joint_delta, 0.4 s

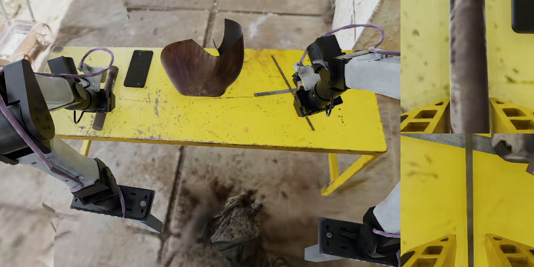R joints 23 104 61 -34 -1 -4, 329 -168 32, 20 11 -97, 46 -89 -1, 25. L joints 29 89 32 -5 11 21, 288 431 18, 50 5 -86, 8 -100 -1, 30. Camera -114 -9 728, 42 16 -89, 18 -98 -9

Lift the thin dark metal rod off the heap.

R499538492535498498499 L500500500500500500470
